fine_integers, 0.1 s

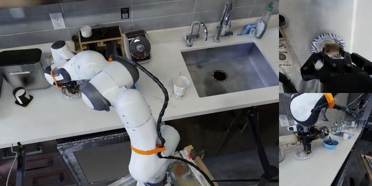R 631 174 46, 2 -2 -100, -91 42 -2, 64. Camera -343 236 1197, 54 -27 -80, -45 -90 0
63119,17351,4618,-16924,26394,-367,6391

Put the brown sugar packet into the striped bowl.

63613,17855,2814,-16821,26538,56,6392
